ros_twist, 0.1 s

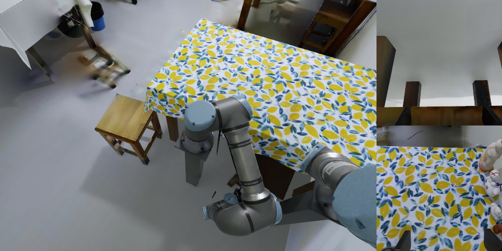R 370 -226 1163, 50 -1 -87, 2 -100 3, 87. L 63 -85 109, 83 -15 -54, 18 98 0, 86. Camera -374 164 1557, 44 22 -87, 45 -89 0

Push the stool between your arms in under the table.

right_twist: {linear: {x: 0.000, y: 0.000, z: 0.000}, angular: {x: 0.00, y: 0.00, z: 0.00}}
right_gripper: {position: 0.088}
left_twist: {linear: {x: 0.046, y: -0.008, z: 0.002}, angular: {x: 0.00, y: -0.02, z: 0.07}}
left_gripper: {position: 0.085}
